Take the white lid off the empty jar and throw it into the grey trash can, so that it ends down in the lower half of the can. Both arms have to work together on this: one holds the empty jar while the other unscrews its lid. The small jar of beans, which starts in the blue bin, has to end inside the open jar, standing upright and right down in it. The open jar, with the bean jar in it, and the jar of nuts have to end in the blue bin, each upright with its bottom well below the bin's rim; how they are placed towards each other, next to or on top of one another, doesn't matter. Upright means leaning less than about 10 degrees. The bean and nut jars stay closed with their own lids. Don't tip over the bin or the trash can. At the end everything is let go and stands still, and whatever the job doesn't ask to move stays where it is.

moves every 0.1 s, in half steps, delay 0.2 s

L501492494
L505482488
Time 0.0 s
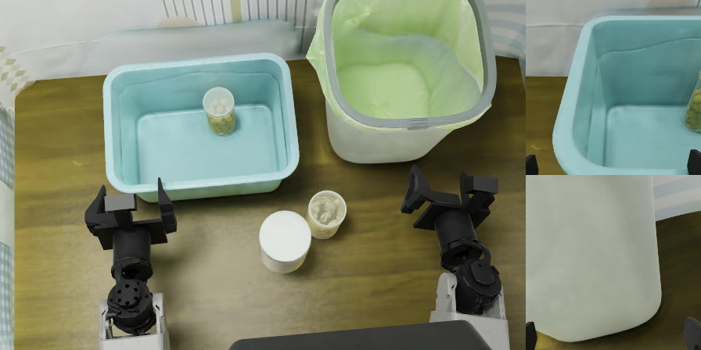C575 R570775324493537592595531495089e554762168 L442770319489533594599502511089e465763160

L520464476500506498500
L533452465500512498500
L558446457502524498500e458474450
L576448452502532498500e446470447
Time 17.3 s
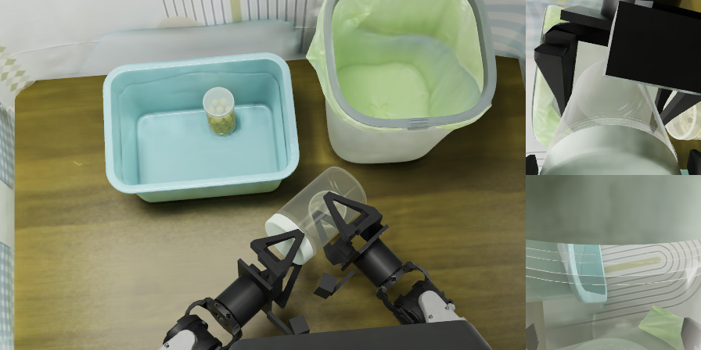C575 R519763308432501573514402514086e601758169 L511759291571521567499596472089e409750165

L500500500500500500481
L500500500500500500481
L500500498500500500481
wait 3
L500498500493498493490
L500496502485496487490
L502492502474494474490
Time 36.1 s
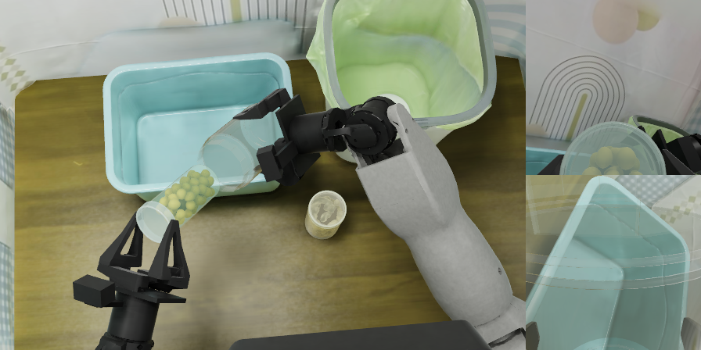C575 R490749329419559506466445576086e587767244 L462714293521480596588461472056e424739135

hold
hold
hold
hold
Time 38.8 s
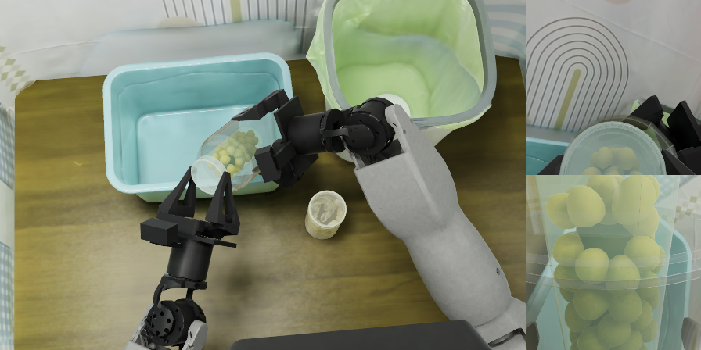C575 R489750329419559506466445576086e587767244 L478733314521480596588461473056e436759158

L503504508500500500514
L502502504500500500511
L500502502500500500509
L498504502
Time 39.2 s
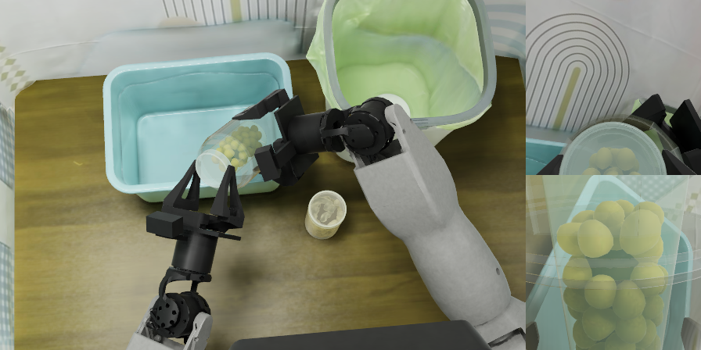C575 R489750329420559507466446577086e587767244 L479734317521480596588461472061e437760160

L498504500498498500525
L498504500498498500525
L494506499498498500515
R502500496 L486508501
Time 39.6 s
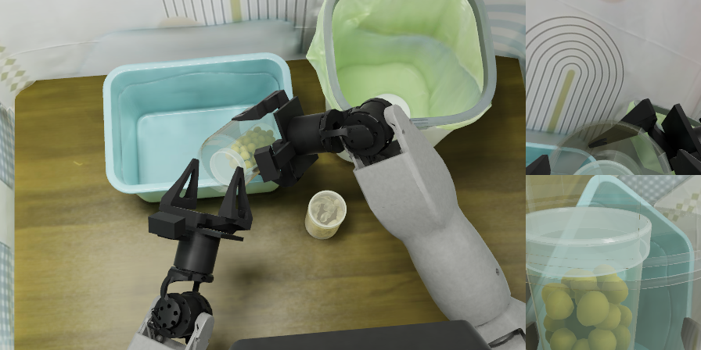C575 R489751329420559506466446577086e587767244 L480733316522479595587461471074e437761161

R502500496 L486508503
R502500496 L486508503
L486508505
L486508505
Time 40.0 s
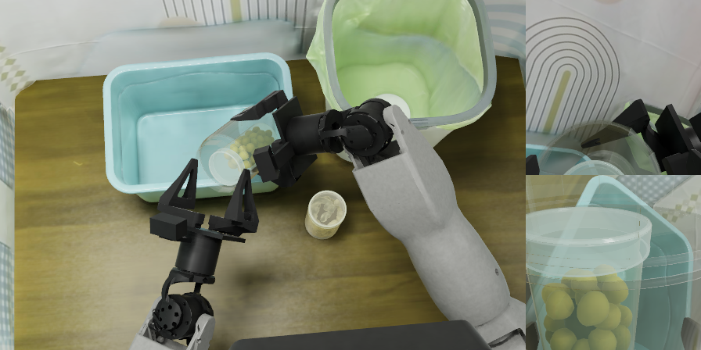C575 R489750329419559506466446577086e587767244 L481732316523478595587461470088e438760160

L486508505496494502500
L486508505496494502500
L486510505
L486512505
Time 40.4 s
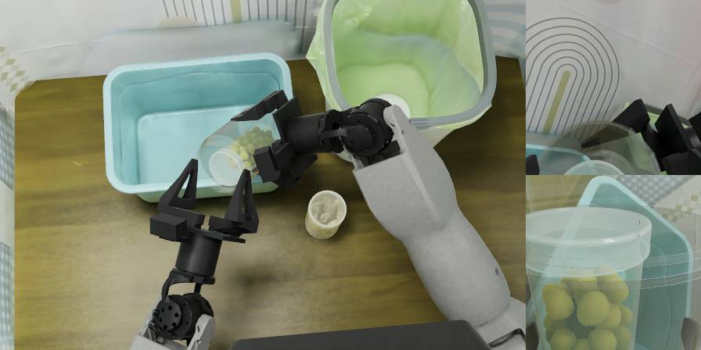C575 R489750329419559506466446577086e587767244 L481731315523478595587461470088e438760160

L486512505
L486510505
L488508505
L488508505
L488508505
L487516507
L487524511
L487532513
L487538515
R498498498 L485532513496496500474
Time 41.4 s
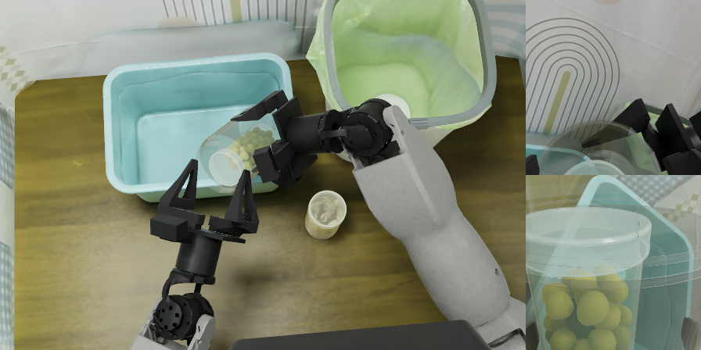C575 R489751329420559507466446577086e587767244 L481732315523477595587461470088e438760160

R498494496 L485526511494496499474
R496492496 L491520507494498501486
R494492496 L489518509494496501500
R494492496 L489518507494496501500
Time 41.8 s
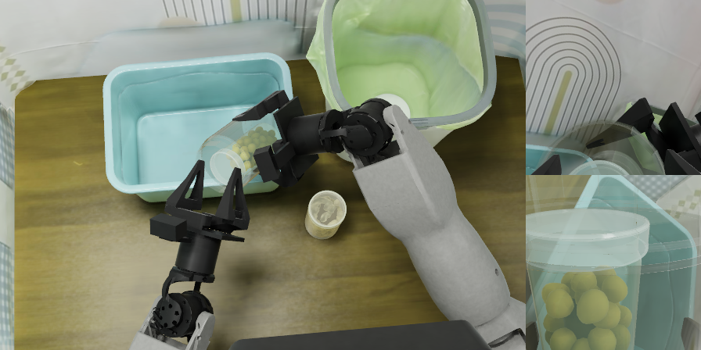C575 R490751329420560507466446577086e587767244 L481734316523476594587461469061e438761161

R496492496 L489518507494496501500
R496492496 L489518507494496501500
R494492496 L489518507494496501500
R494492496 L489518507494496501500
R494492496 L489518507494496501500
R496492496 L489518507494496501500
R496492496 L489518507494496499500
R494492496 L489518507494496499500
R494492496 L489518507494496501500
R494492496 L489518507494496501500
R496492496 L489518507494496501500
R496492496 L489518507494496501500
R494492496 L488508499494496501500
R494492496 L485498491494496501500
R494492496 L481492486
R498494502 L487492483
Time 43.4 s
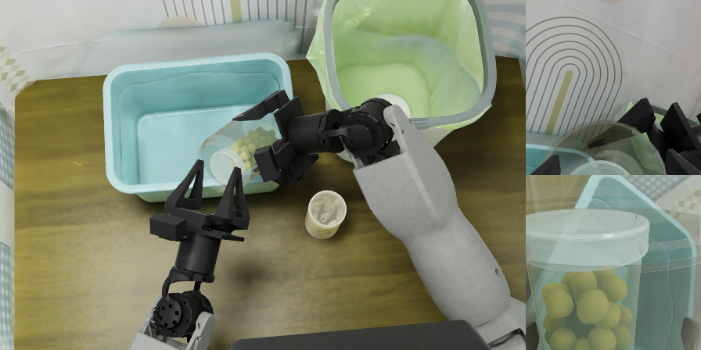C575 R489751329420560506465446577086e587767244 L480733316522477595587461471062e437760160

R499500510 L506494482498506500528
R499500510 L509496487500506498528
R499500510 L509500491500504500517
R501502508 L511498493
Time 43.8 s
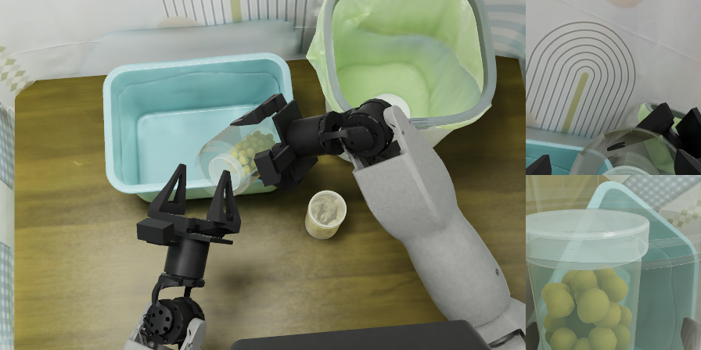C575 R489750327420559504464446576086e587767244 L475733315519479596589461475080e436759158

R501502506 L510498495
R500502504 L510498497
R500502504 L510498495
R500502504 L510500495
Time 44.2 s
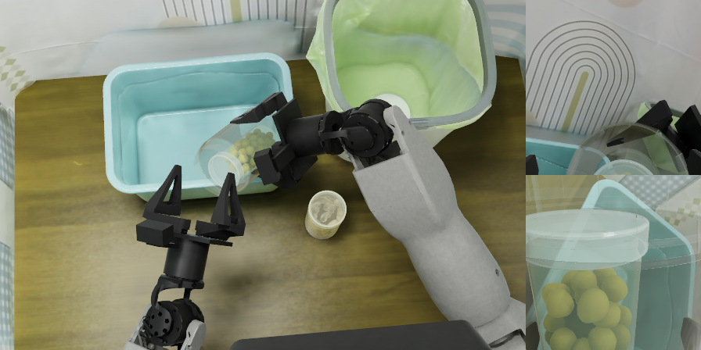C575 R489750328419559505465446576086e587767244 L475733314519480596588461475089e436759157

R500502504 L508498497
R502502504 L508500497
L508500497
L508500497
L508500497
L508500497
L504500498
hold
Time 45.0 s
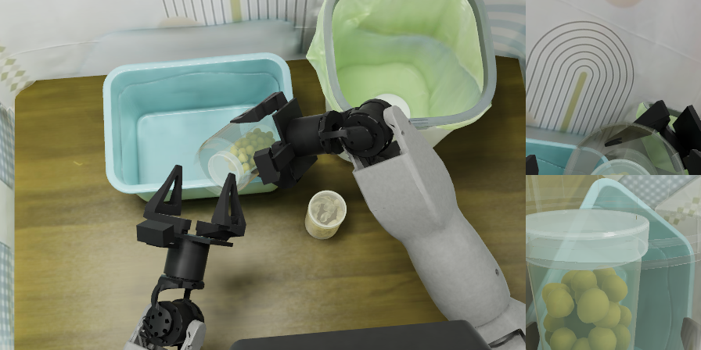C575 R489750328419559505465446576086e587767244 L476733314519479596588461474089e436759157

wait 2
L506502497
L513504493
L512506497
L508506503
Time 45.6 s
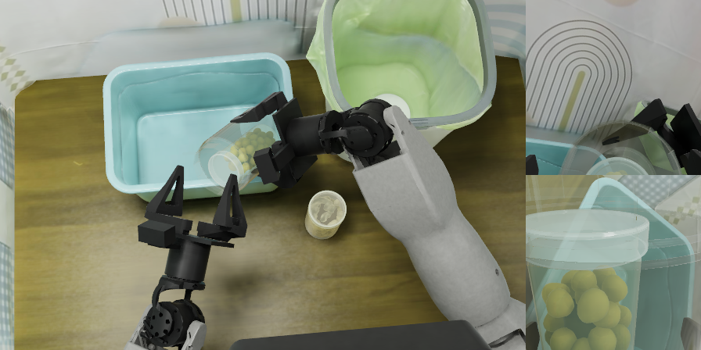C575 R489750328419559506465446577086e587767244 L477733313520480596588461473089e436758157

L507508511
L511510515
L511510517
L509508517
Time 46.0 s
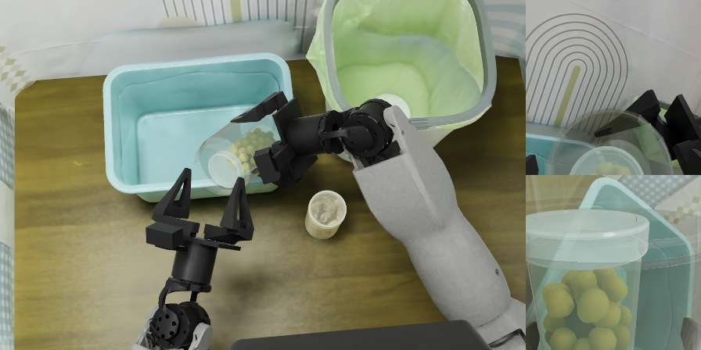C575 R489750328419559506466446577086e587767244 L479734313521480596588461473089e436758157

L505504512
L501502508
L500498504502500498473
L500498504502500498473
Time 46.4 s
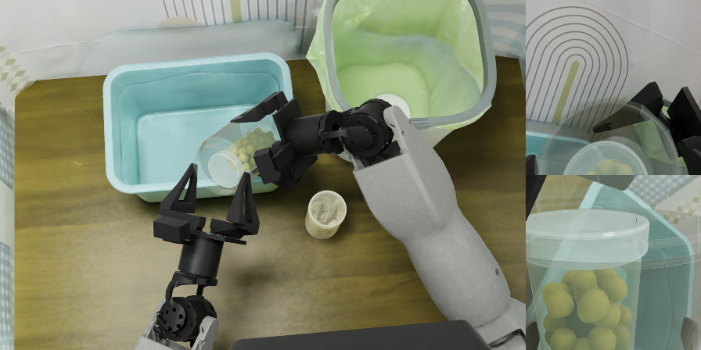C575 R489750328419559506466446577086e587767244 L481737316521480596588461473089e438760159

L504496502502502500482
L504496502500502500482
L504496502500502500482
L502496502
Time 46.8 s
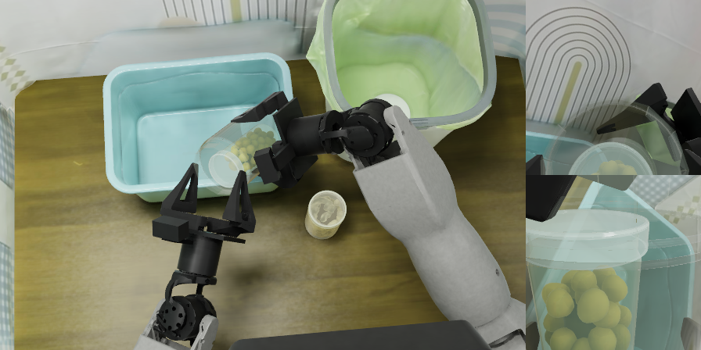C575 R489750328420559506466446577086e587767244 L480737316520480596588461473080e438760160

L502496502
L502496502
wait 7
R498502500500500500514 L500496500
R498504500500500500505 L500494500
R500504500 L500492500
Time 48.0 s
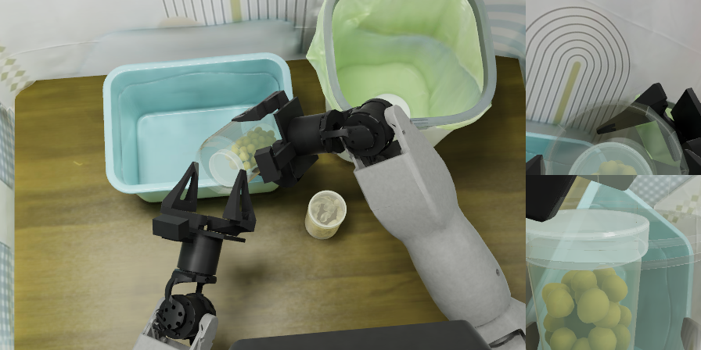C575 R489750329419559506466446577086e587767244 L480737316521480596588461473080e438760160

R502506500 L500488500
R506502501 L500490500
R510498501 L500492498
R522488498 L500492498
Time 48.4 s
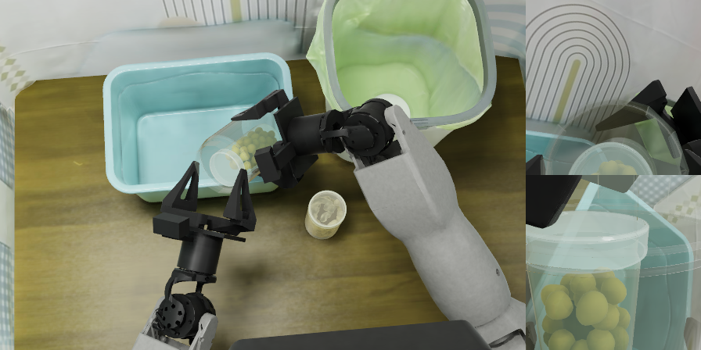C575 R489750329419559506466446577090e587767244 L481737317521481596588461473080e438761160

R534480497500502500500 L498492498
R551468492498510504500 L494490503498494502490
R559464487495516508500 L489488509494490503490
R563464467495524514500 L480474520487480511490
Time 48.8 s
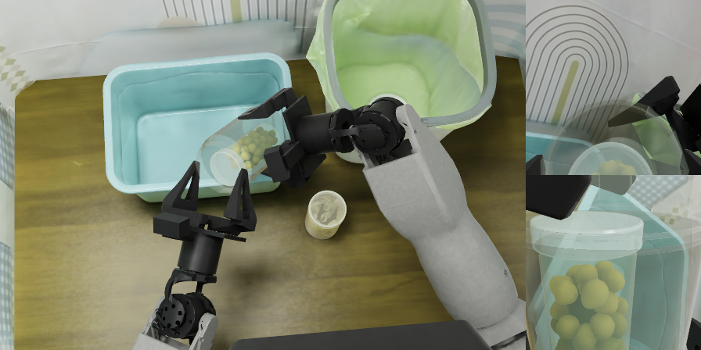C575 R493746328418557507468445577090e589767242 L481736317521482596588461473080e439761161

R543484468495520510500 L487468517493486507490
R540488455493520511500 L482456523491484509490
R531492467493516507500e517506439 L487474513491488507490
R541484465495522512500e516506425 L476468524487480511490
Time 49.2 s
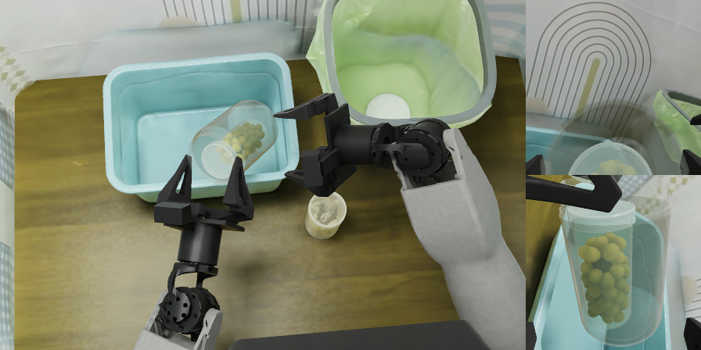C575 R503739325416551517482444581090e593768234 L478735319513490599592465484080e441762163

R535492465495520510500 L485474517493486507490
R544488456493524513500 L476464528487480511490
R538492457493522511500 L485472517491486507490
R540498459493522513500 L471478536485478513490
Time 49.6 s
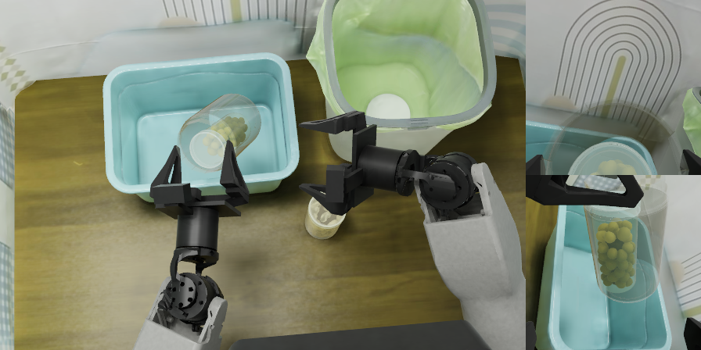C575 R511735320415545528499446584090e596769221 L475733323503502600595470497080e445766169

R547504468493522513500 L480484524491484509490
R555506469493526513500 L467486539485478513490
R549508466491524513500 L478484526491486507490
R569518466490530519500 L464502545483478513490
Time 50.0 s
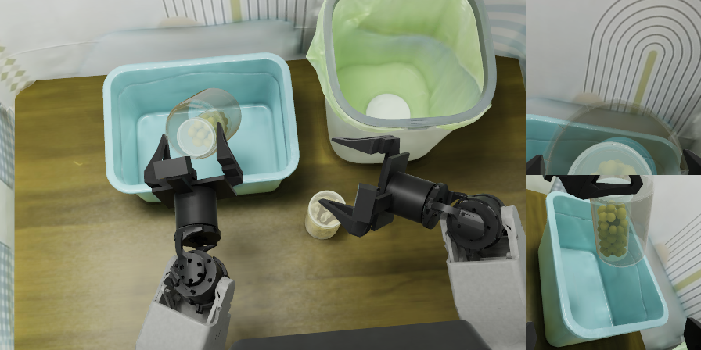C575 R521733313417537542520450584090e594769201 L470731329490515598597480513080e452770180

R595530470490538523500 L453516560476472518490
R617540468488546525500e441454340 L444536567470468520490
R630546463485550529500e428446337 L454536564475474512490e563506586
R632546463487550529500e424442351 L466550545482484504490e548500550
